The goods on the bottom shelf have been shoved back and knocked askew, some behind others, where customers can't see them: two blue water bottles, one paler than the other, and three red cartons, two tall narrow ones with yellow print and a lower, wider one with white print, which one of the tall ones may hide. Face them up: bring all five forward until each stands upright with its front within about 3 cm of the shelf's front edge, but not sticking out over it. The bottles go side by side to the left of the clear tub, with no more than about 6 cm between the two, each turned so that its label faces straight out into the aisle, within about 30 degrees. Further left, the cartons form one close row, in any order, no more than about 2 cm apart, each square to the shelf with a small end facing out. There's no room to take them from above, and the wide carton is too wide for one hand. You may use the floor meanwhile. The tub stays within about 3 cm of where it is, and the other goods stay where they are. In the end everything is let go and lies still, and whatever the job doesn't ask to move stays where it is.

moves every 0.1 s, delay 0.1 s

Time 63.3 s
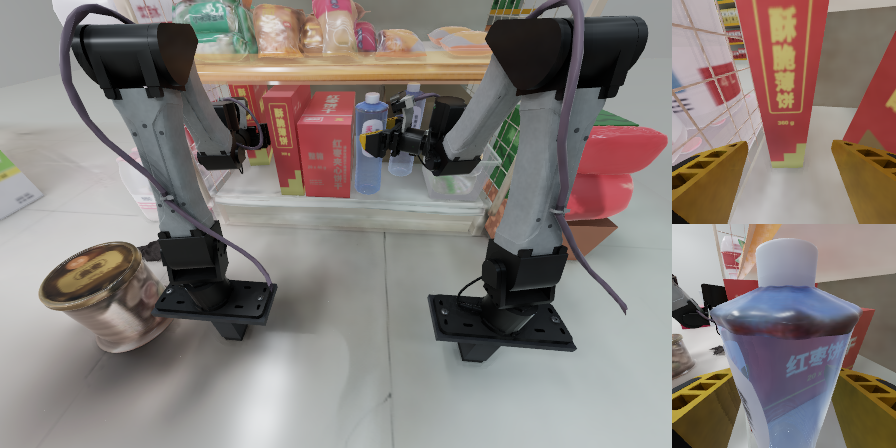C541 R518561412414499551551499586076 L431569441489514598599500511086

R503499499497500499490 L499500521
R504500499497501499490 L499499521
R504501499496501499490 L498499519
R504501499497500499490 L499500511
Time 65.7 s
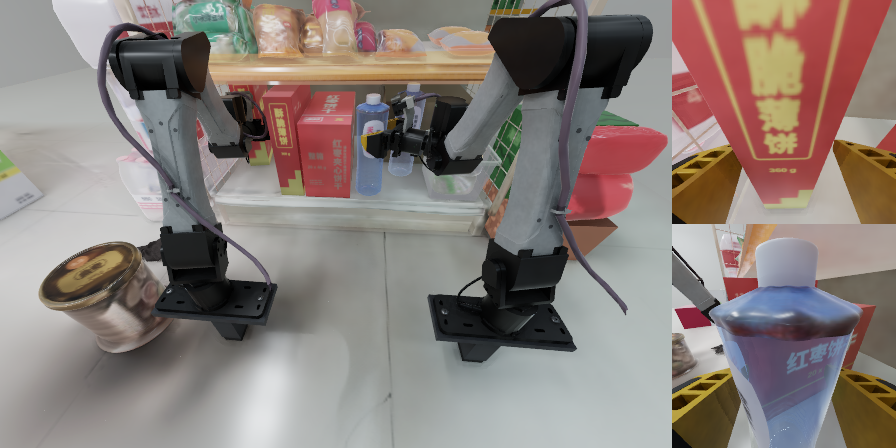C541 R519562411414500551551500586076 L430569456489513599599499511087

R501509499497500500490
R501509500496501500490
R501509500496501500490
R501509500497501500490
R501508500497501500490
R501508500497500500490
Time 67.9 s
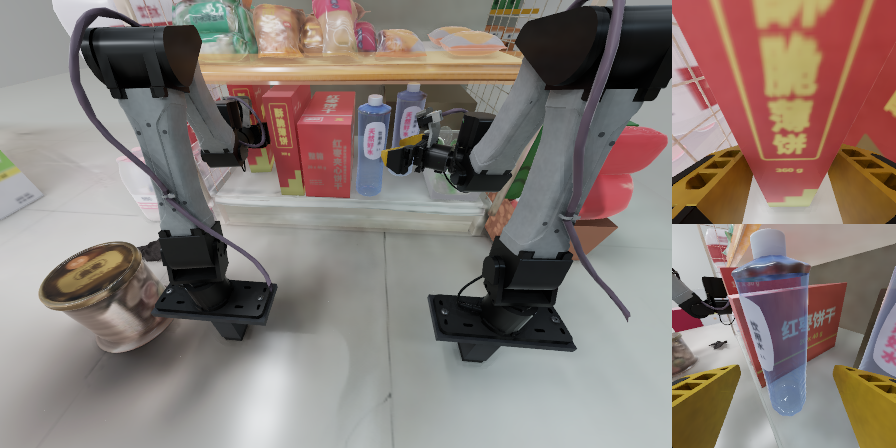C541 R533568402421505560561508579093 L433569442493515599600499507064

R518473503509517498500 L504494456502505500500
R520473504509518498500 L504494454502505500500
R520474504509518498500 L503493456502504500500
R521475505508519498500 L503493456502504500500
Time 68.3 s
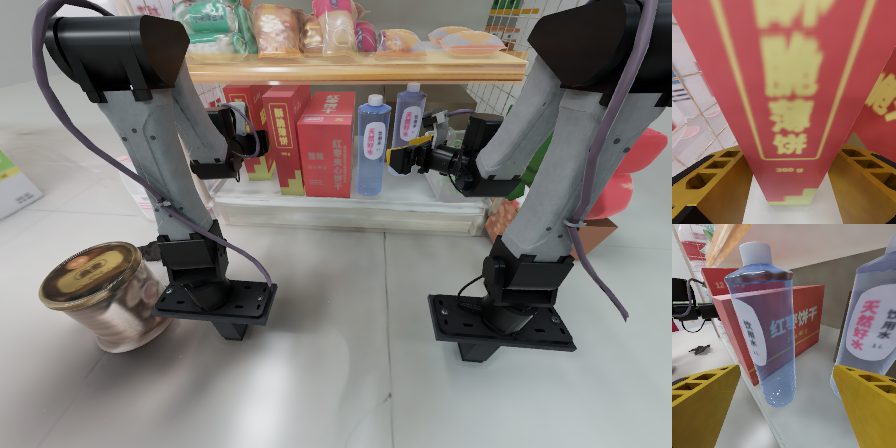C541 R538567402433506574574506567093 L435569427498516599600499502064

R522475505508520498500 L503492454503504500500
R524475507508520498500 L503492458503504500500
R531477512508526498500 L506492459503504500500
R538477516508531498500 L509491460503505500500
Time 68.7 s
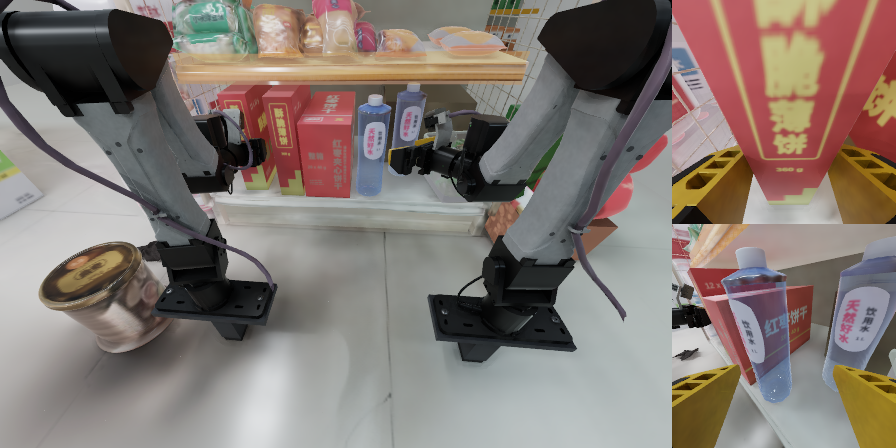C541 R539567400438507578578506562093 L437570416501516599600499499064

R538477516508529498500 L508491469503504500500
R544478519508532497500 L512491475504504500500
R549480521508536497500 L515491479504503500500
R549480521508534497500 L513491482504502500500
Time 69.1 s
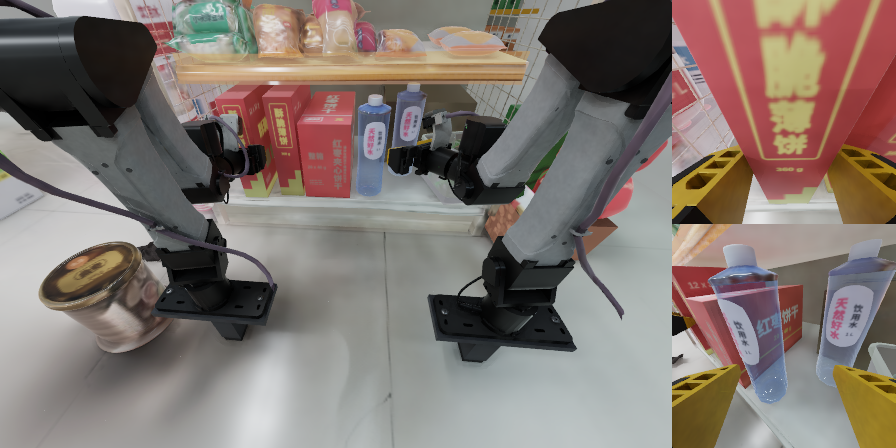C541 R540567400447508584585506553093 L439570407504517598600499496064

R550480524508534497500 L515491488504502500500
R550481527508532497500 L515491492505502500500
R550481530508532497500 L516492494505503500500
R549481528508530497500 L513492494504503499500
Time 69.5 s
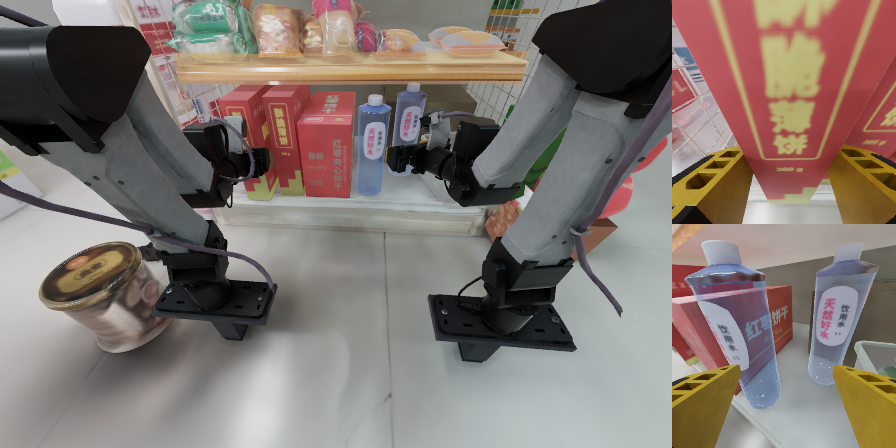C541 R541567403455508589589505544093 L442570404503517599600500497064

R548481528507528497500 L511494495504504499500
R547481527507526497500 L508495495504503499500
R546480528507525497500 L509497495504504499500
R545481528507525497500 L509499495503504499500
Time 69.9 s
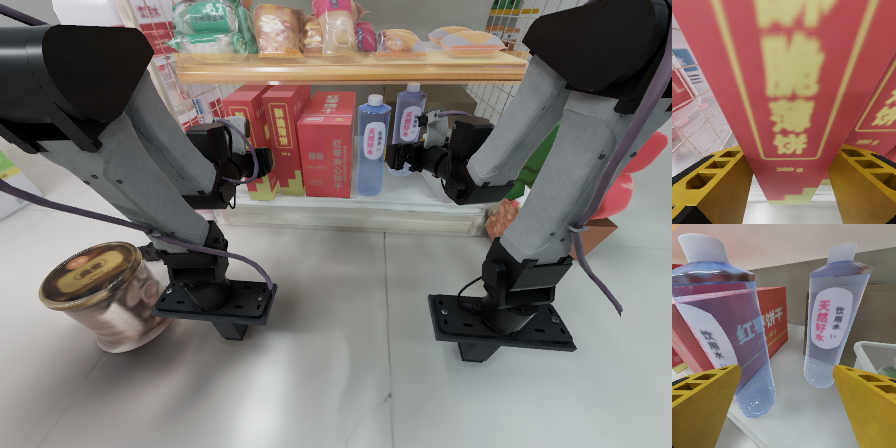C541 R541567406459507591591504541093 L444570404503516599600500496064

R544481528507524497500 L509500495502504499500
R544481526507524498500 L509501495502504499500
R544481522506523498500 L509501494502504499500
R543480518506522498500 L508501494501504499500
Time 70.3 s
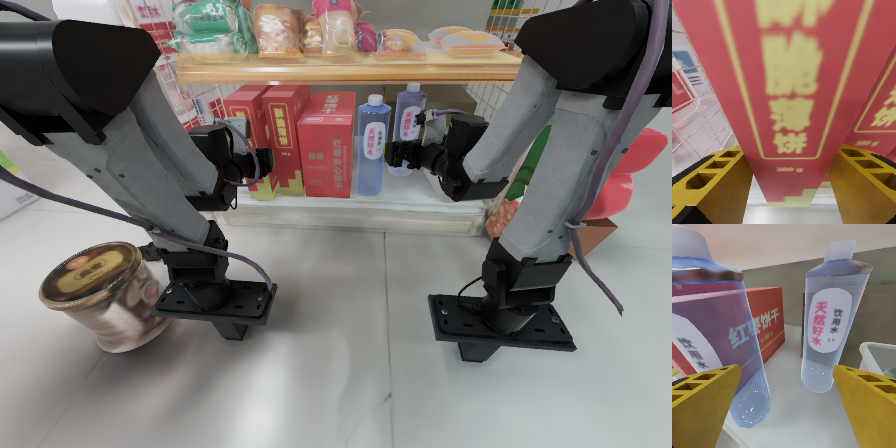C541 R542568409461507592592504539093 L444569404504514599600500496064

R543480517506522498500 L508501494501504499500
R543480517507522498500 L508501494501504499500
R543480517507522498500 L508501494500504499500
R543480517506522498500 L507501494500503500500
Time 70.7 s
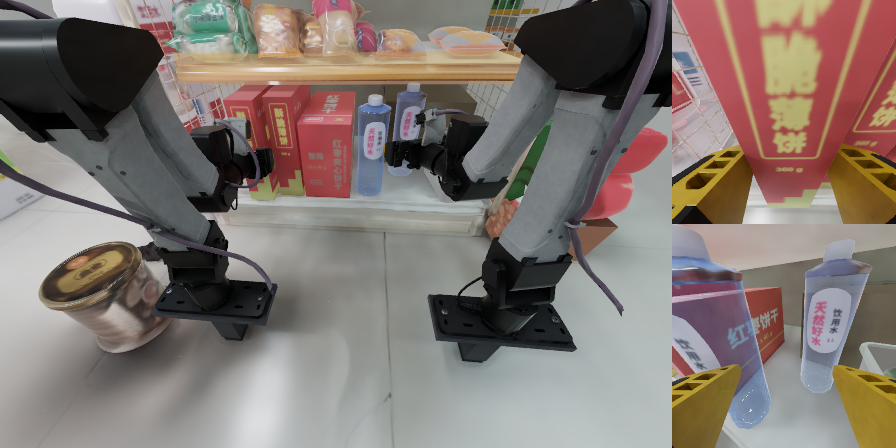C541 R542568409461507592592504539093 L444569404504513599600500496064

R543480517506522498500 L506500495500503500500
R543480517506522498500 L505500496
R543480517506522498500 L503500498
R543480517507522498500 L502500499
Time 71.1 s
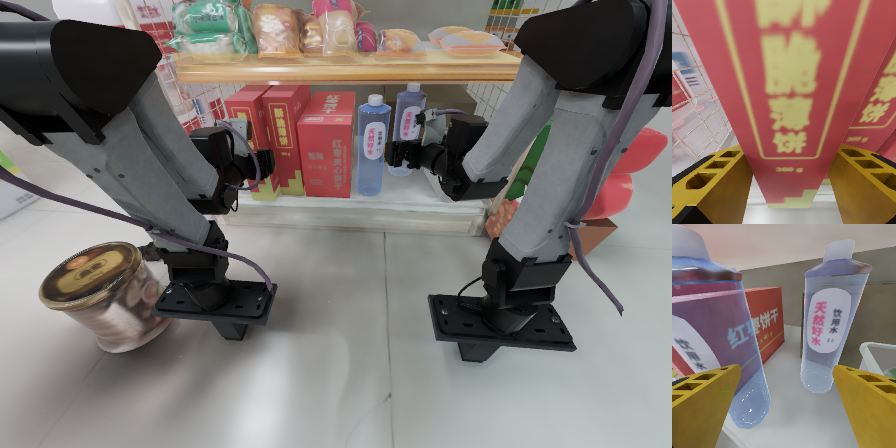C541 R542568409461507592592504539093 L446569403506513599600500494064

R543480517507522498500
R543480517506522498500
R543480517506522498500
R534480513507518498500 L501500500500501500524
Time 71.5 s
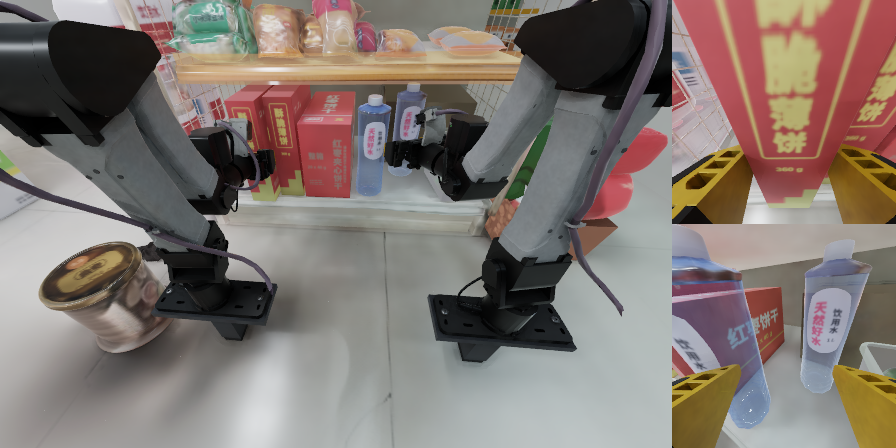C541 R542568409461507592592504539093 L446569403506513599600500494064

R524480509507514498500 L501500500500501500524
R515480505506510498500 L497499498500499500514
R506480501506506498500 L491498495499495501500
R501479497507503499500 L490495485497494501500
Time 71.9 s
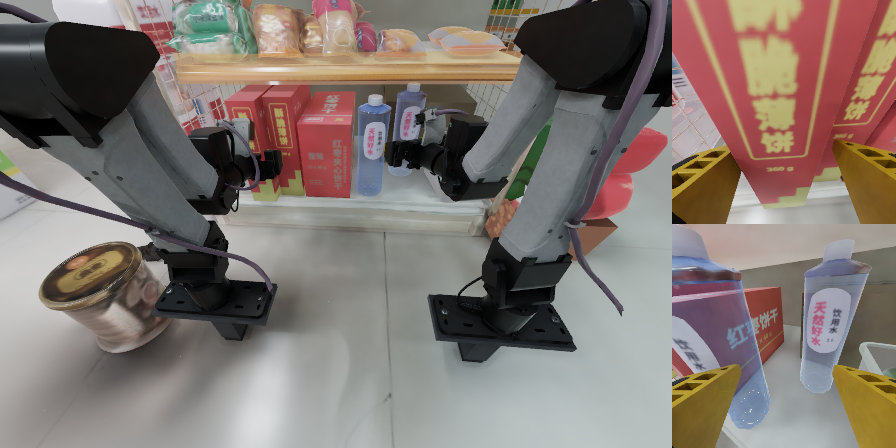C541 R542568409462507592592504538093 L448569402511513598599499489087

R495477494507500499500 L490491477496494501500
R495472494507500499500 L486488480499494501500
R496466494508501499500 L482487487502493501500
R499461494509502500500 L472496496500493501500
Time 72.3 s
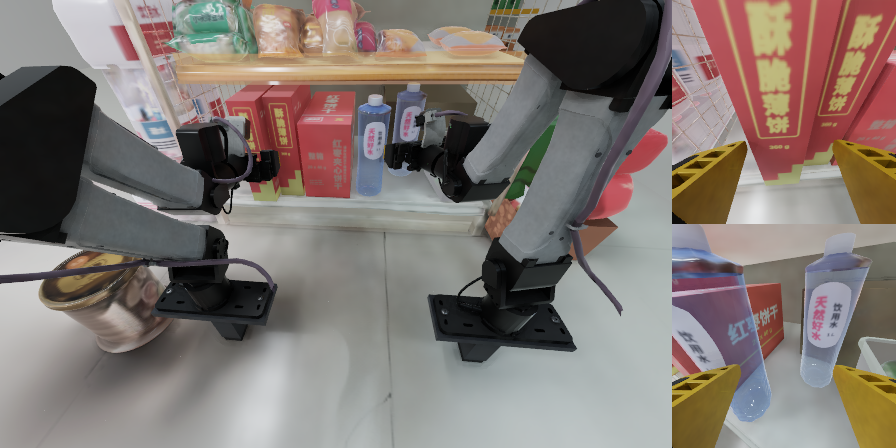C541 R542568407462510592593504537093 L448567395511518598599498489087

R500459495509502500500 L462501500499493502500
R501458495509503500500 L459503502499494502500
R500458495509502500500 L463501503499497502500
R503463496509503500500 L474498508501498502500
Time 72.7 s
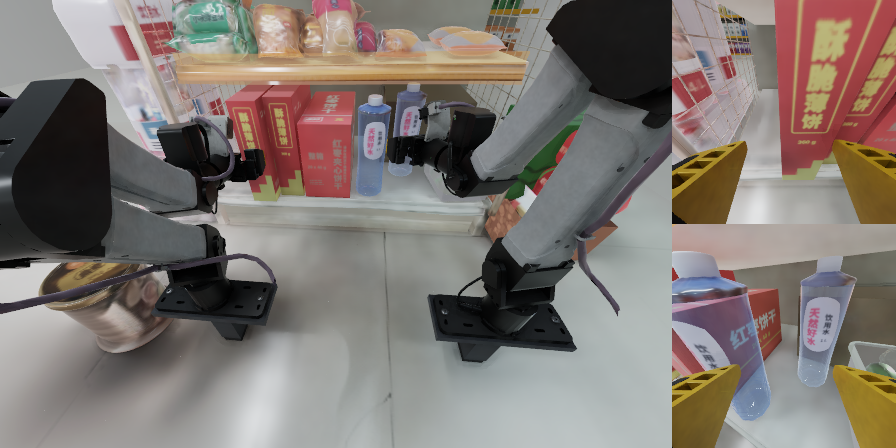C541 R543564406466510593594503534093 L438567394506518598600497494087

R507468497509505500500 L483493513503499503500
R511473498508506499500 L489491518503498503500
R513476499507507499500 L489492521502496503500
R514476500507506499500 L489490522503495503500
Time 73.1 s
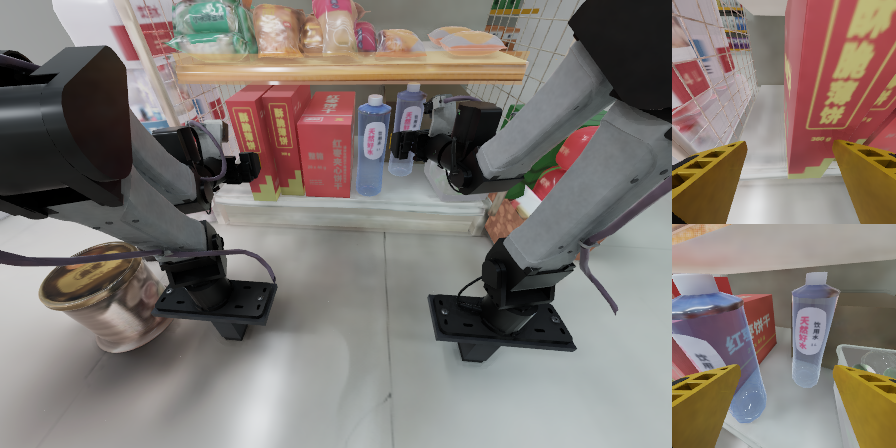C541 R546561405471509595596502529093 L436569396509520598600496491087

R514477501508505500500 L488491521503494503500
R511477501507504500500 L488492519503493503500
R505477501507501500500 L487492515503492503500
R503476501508501500500 L485492515503492503500
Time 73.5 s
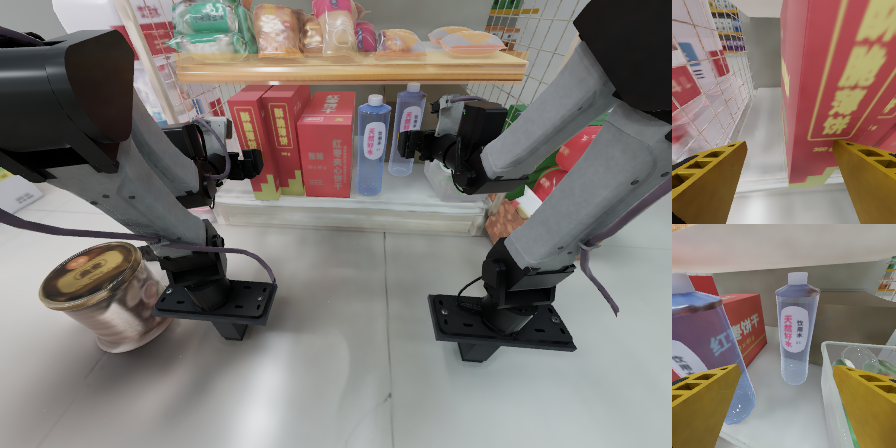C541 R551561405478509597597502522093 L437569400512519598599496489087

R504476501508501500500 L485492515502492503500
R505477501508501500500 L485492516502492502500
R506477502508501500500 L485491516503491502500
R504478502507501500500 L484492515503491502500
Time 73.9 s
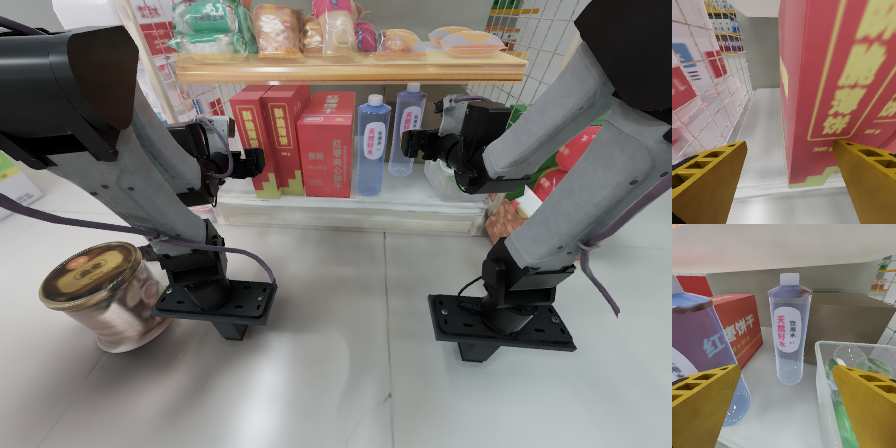C541 R554561406480509598598502520093 L438569402512518597599497488087

R500479501507500499500 L483491513502491502500
R498479501507499499500 L483492511502491502500
R497479501507499499500 L483491510502491502500
R497479501507499500500 L483491510502491502500
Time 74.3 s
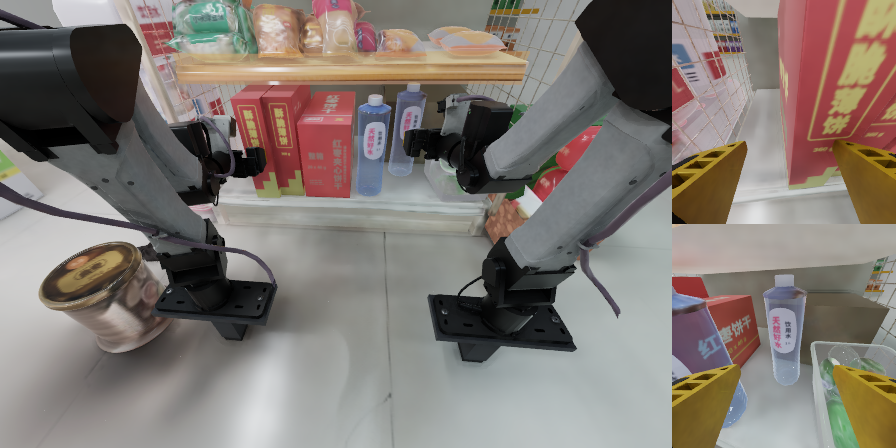C541 R555561406482508598598501518093 L438569403512518598599497488087

R497479501507498500500 L483491510502491502500
R497479501507498500500 L484492509502492502500
R497480500506498500500 L488494506502493502500
R497482500506499500500 L492498502501495501500
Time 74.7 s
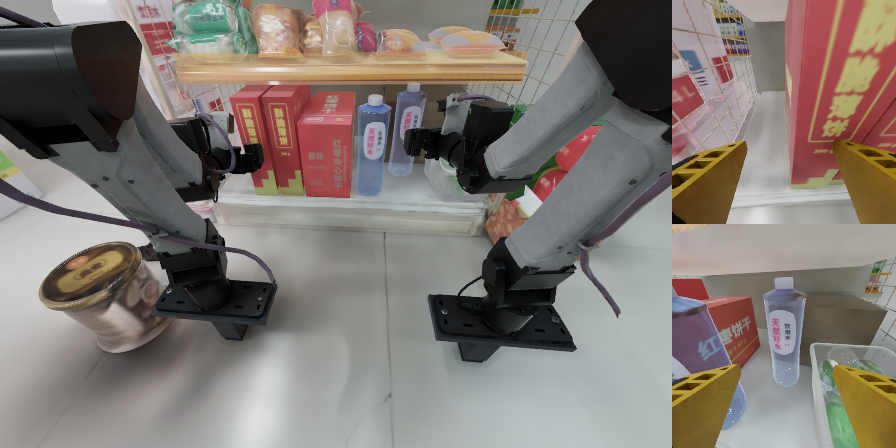C541 R555560406482507598598501518093 L436567406508517598600498492087

R497484501505499500500 L495499500
R497491502 L497499500
R498493502
R498494502
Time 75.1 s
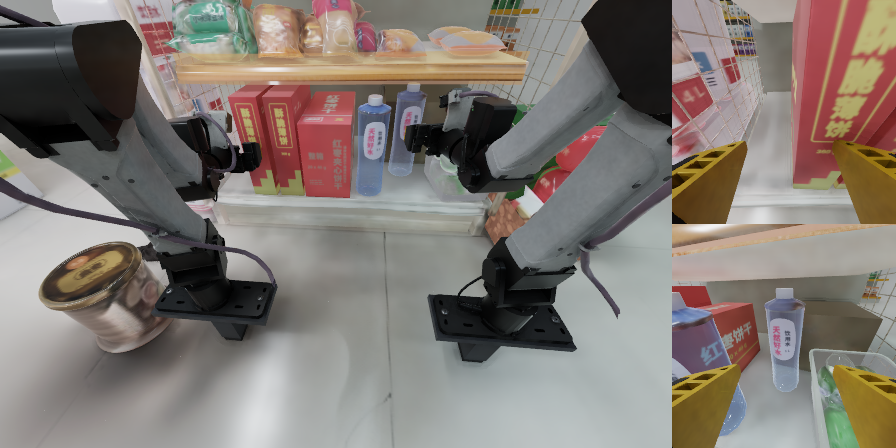C541 R555557406482504598598500518093 L434567406504517598600499496087

R498494502
R499497501
hold
hold
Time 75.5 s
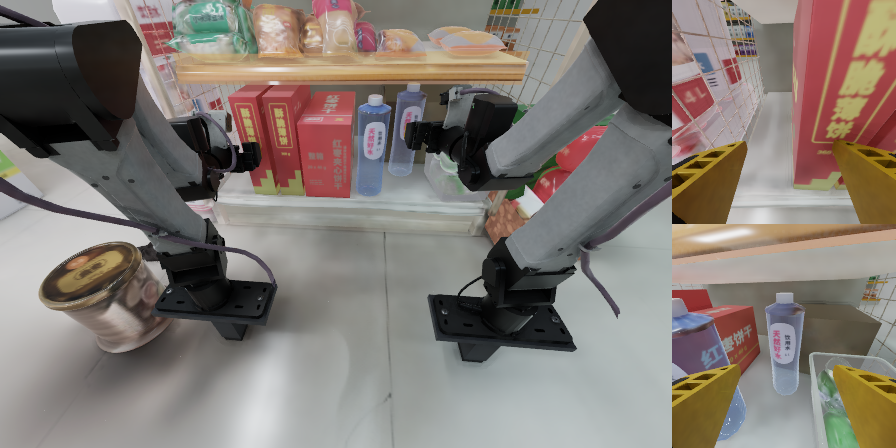C541 R555556406482502598598500518093 L434567406503517599600499497087

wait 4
L502501500
hold
R498505508 L501500495
R497510517 L500500490
R495518527500500500500 L501498481498501500500
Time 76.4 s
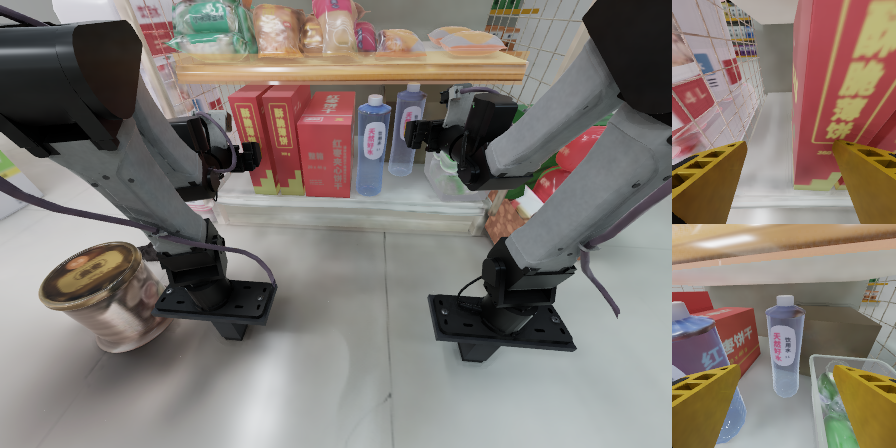C541 R555554409482499598598500518093 L434566406503516599600500497087

R494526531 L502499474496501500500
R492524534497499499500 L506501469495501500500
R490519536 L509501468494502501500
R490513536 L512501468493502501500
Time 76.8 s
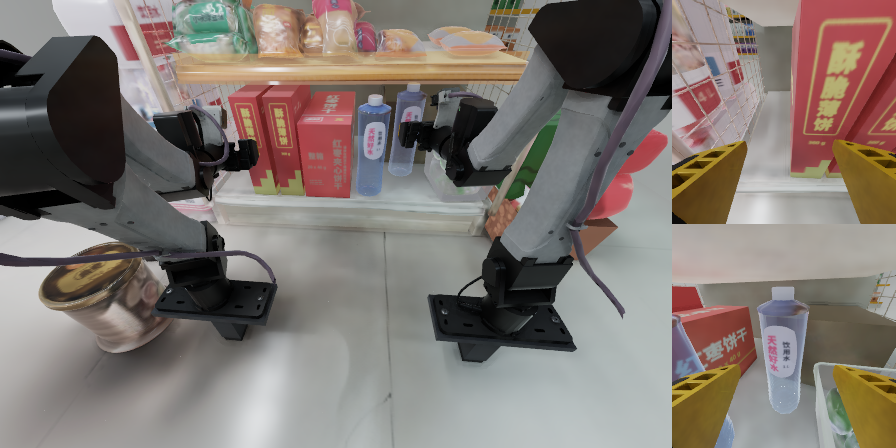C541 R554559419481500598598500519093 L434563399503519598600498497087

R490512532 L512499471494502502500
R493513522 L509499480496501502500
R495515519496501500500 L507497486498501503500
R495517517495501500500 L506498489497501503500
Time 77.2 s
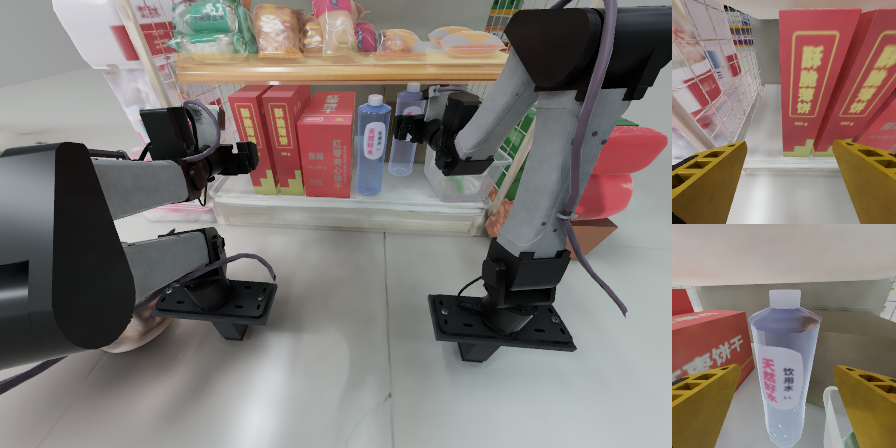C541 R551558429480497598598499520093 L438562390505525597600497496087

R495517517496502500500 L505496490498500503500
R496518514496501500500 L504494493
R497517512496501500500 L502495495499500502500
R497516510496501500500 L501498496
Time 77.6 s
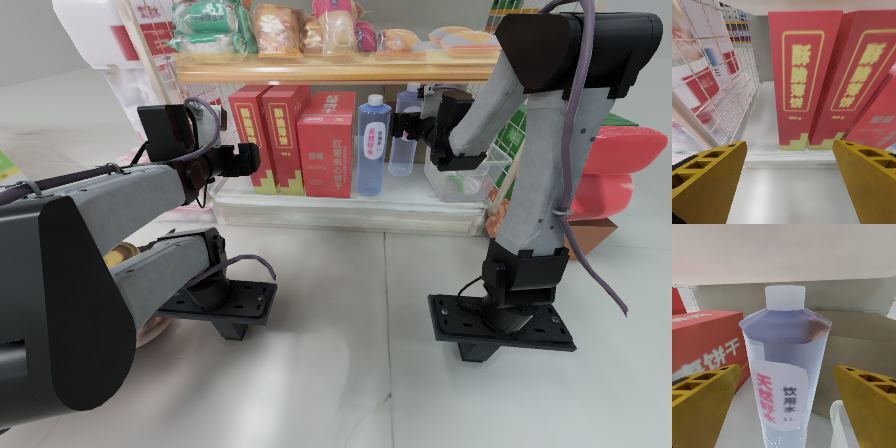C541 R550558434480497598598499520093 L439561387505527596600498495087

R497517510495501500500 L501498496
R497519510495501500500 L501498496
R497518510495501500500 L502498496
R497519507495501500500 L502498497
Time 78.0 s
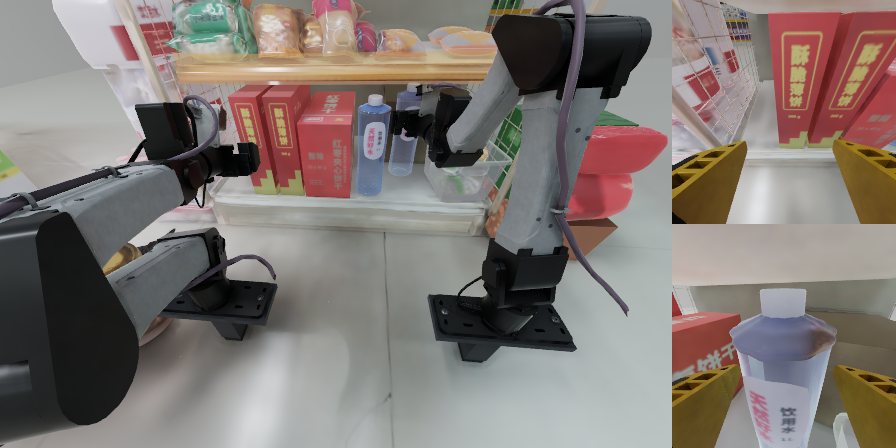C541 R550558437480497598598499520093 L439561386505528596600498496087

R497518504495501500500 L501499498
R497518502495501500500
R497519501495501500500
R498518501495502500500
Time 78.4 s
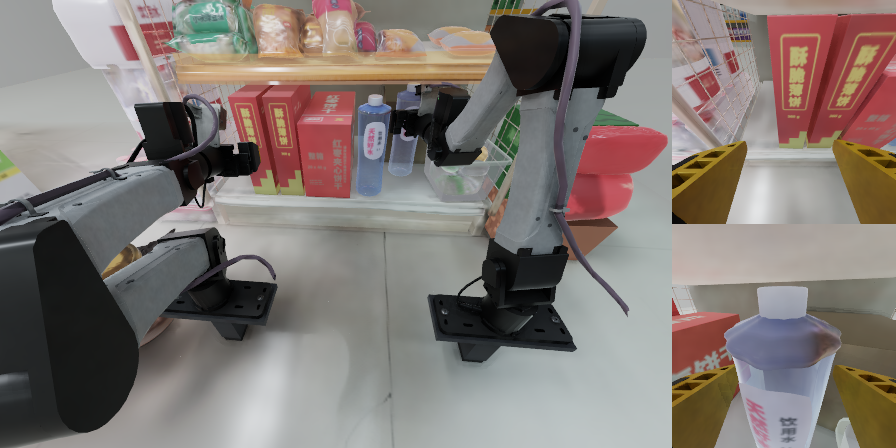C541 R550558438480497598598499520093 L440560386505528596600498496087

R498518501496502500500
R499515501496501500500
R500510500
R501504500
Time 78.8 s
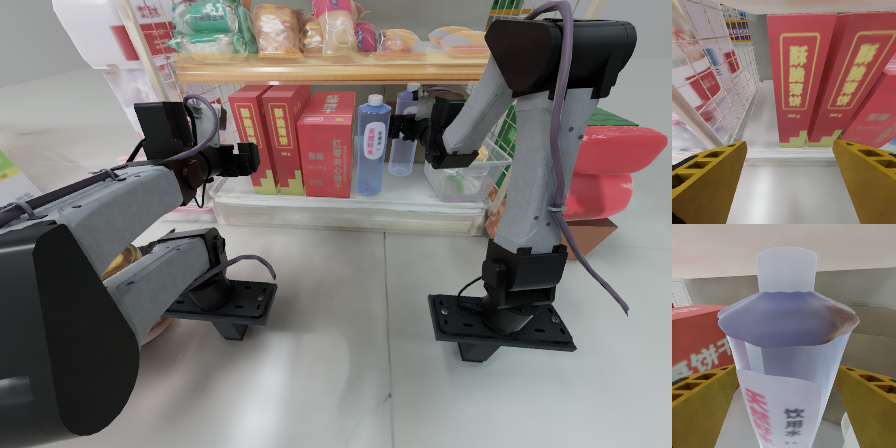C541 R549562438480501598598499520093 L440560385504528596600499496087

hold
R500502500
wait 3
R500501499500500500471
R500501499500500500471
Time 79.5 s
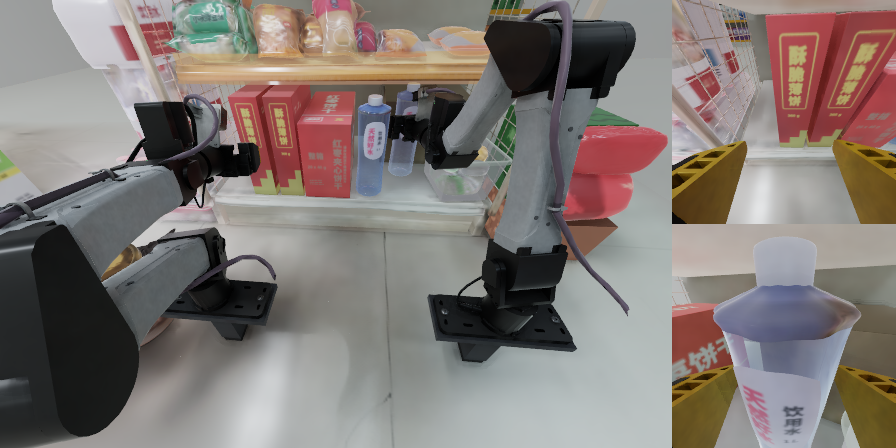C541 R549562438481501598598499519086 L440560385505528596600499495087

R500500499500500500486
R500500499500500500489
R501486499503500500489
R501472498506500501489
R502459489510500501490
R504445480514499501490
R504447464514499501490
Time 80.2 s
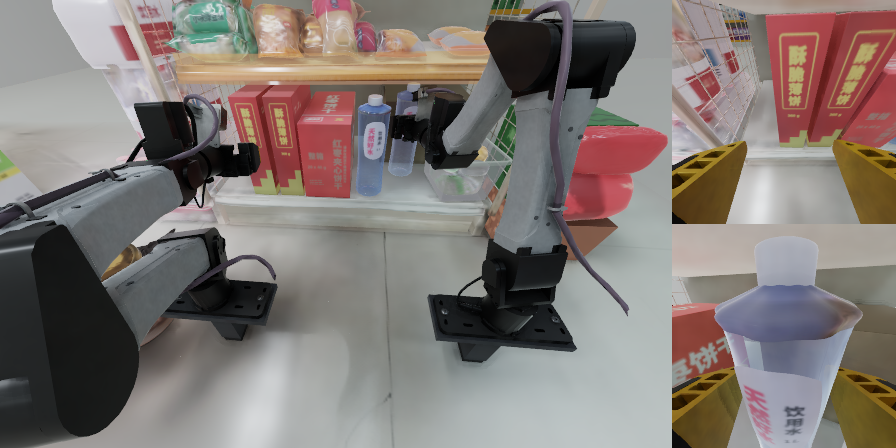C541 R549562437481501598598499519076 L440560385505528596600499495087

R504447453515498501490
R502449447515498502490
R499450447515499502490
R495462453512500502490
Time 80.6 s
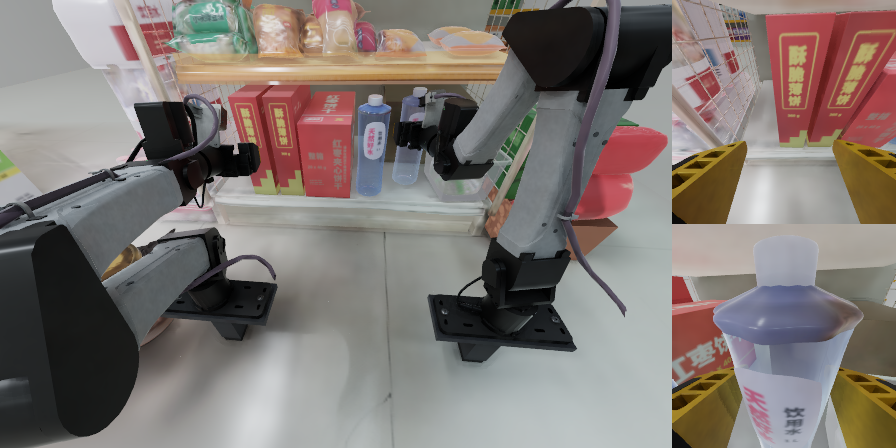C541 R550562424481503598598499519076 L440560385505528596600499495087

R491473459508500501490
R492487472505500501490
R496501480502501500490
R498500488
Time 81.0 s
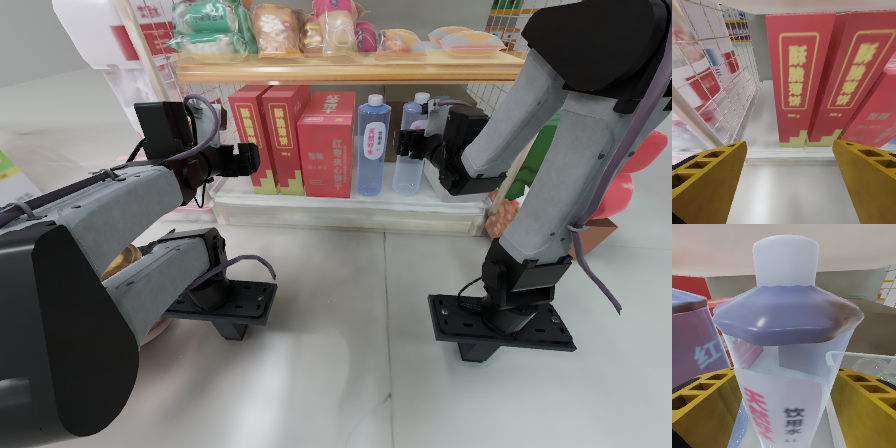C541 R548562412481503598598499519076 L440560385505528596600499495087

R498500491
R498500493
R498500494
R498500494
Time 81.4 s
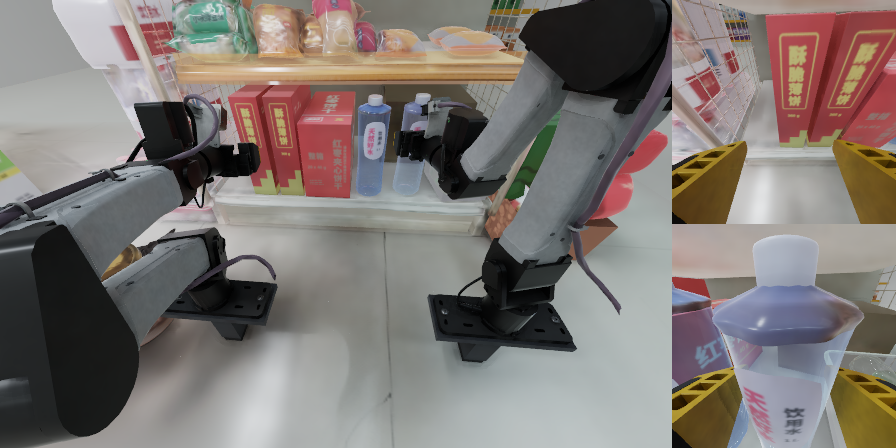C541 R548562411482501598598499518076 L440560385505528596600499495087

R498500494
R498500495
R498500496
R498500497
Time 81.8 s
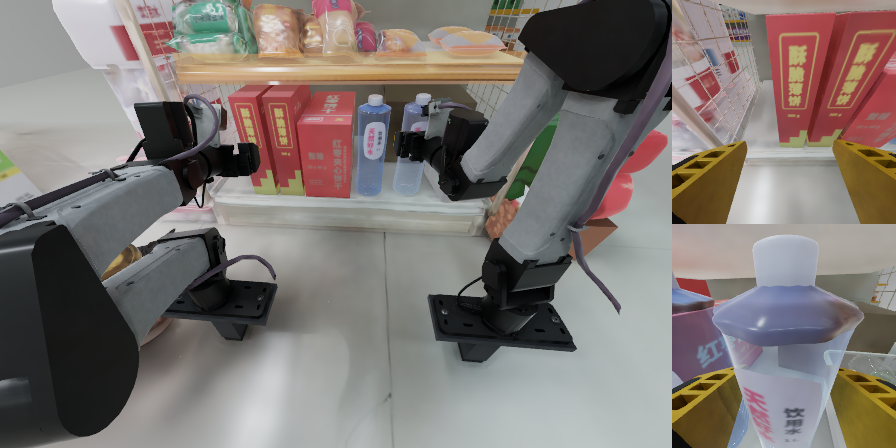C541 R548562411482501598598499518076 L440560385505528596600499495087

R499500497
hold
hold
hold
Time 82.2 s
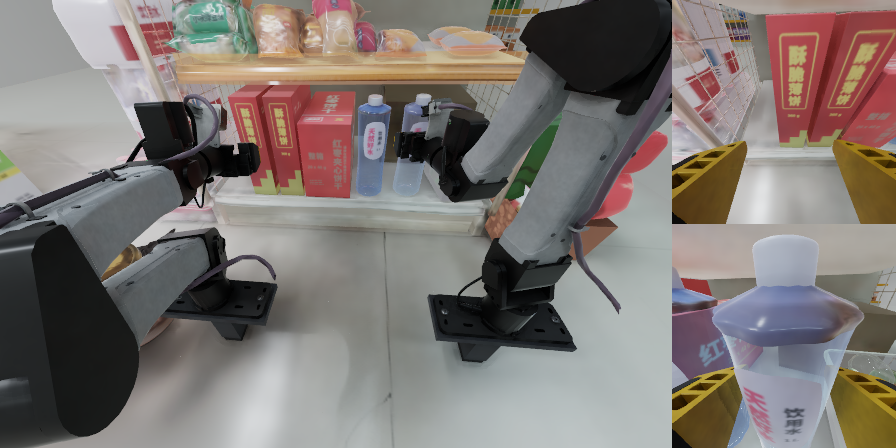C541 R548562410482501598598499518076 L440560385505528596600499495087

hold
R500496501500500501519
R501493502501500501519
R501492501501500501513
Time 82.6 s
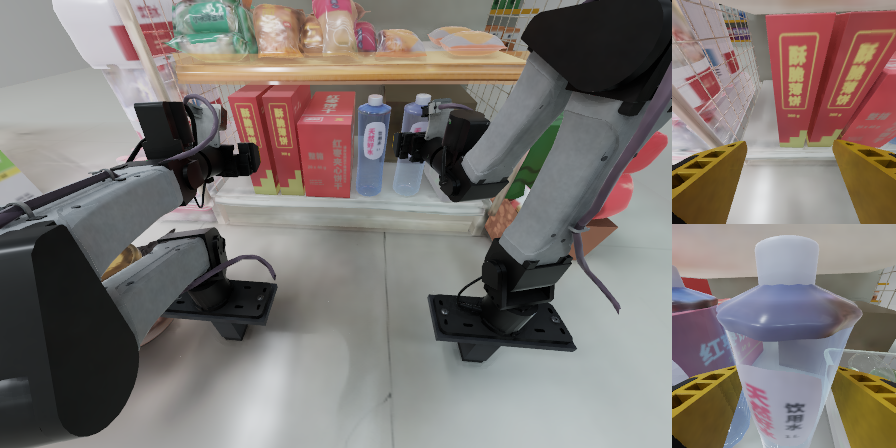C541 R548562409482501598598499518093 L440560385505528596600499495087

R502492500
R505492488
R507493476
R509493465
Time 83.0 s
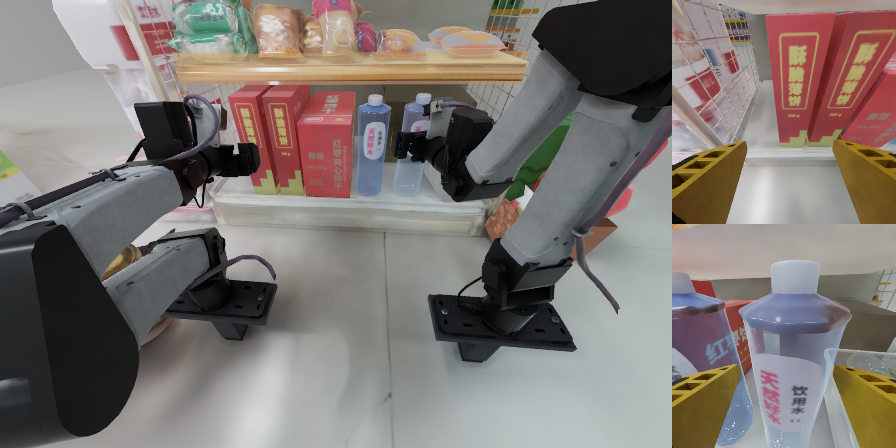C541 R548561406481502598598499519093 L440560385505528596600499495087

R510493460
R510495460495503499500
R509496462489505499500
R509489462488506499500
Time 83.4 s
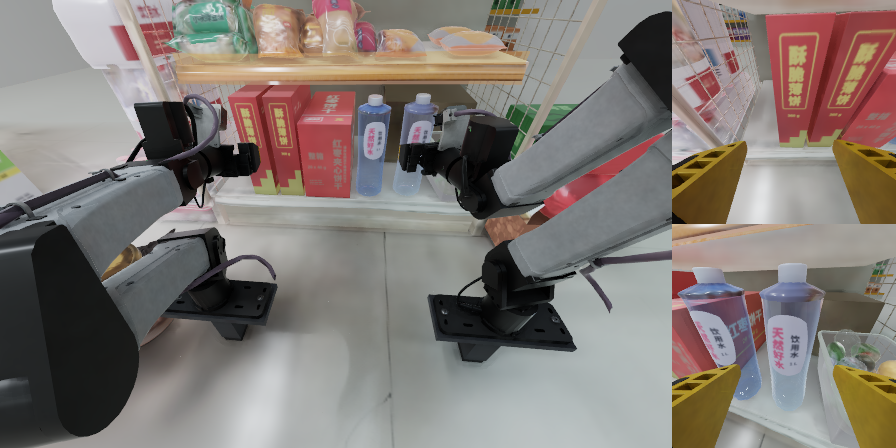C541 R550563391481511597598499520093 L440560385505528596600499495087

R512484464489509499500
R512481474492510499500
R511471485498510500500
R510468498503509501500
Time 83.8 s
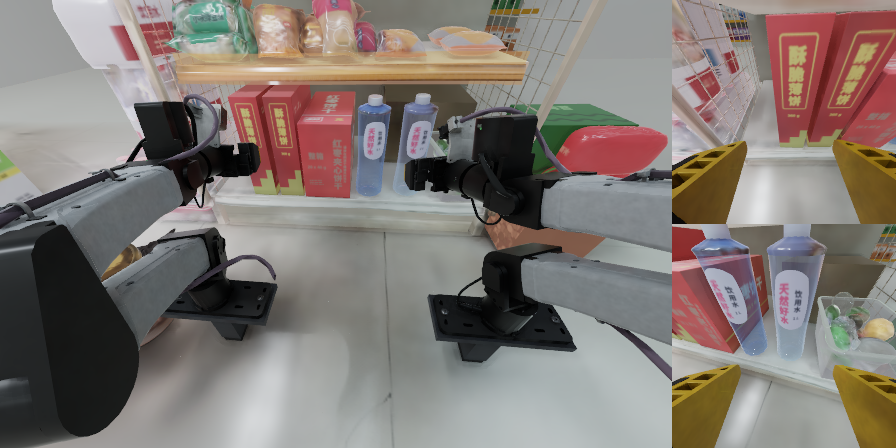C541 R551567376484532593598499517093 L440560385505528596600499495087

R509474503505507501500
R507477506505506501500
R506479506504504501500
R505480506504504501500
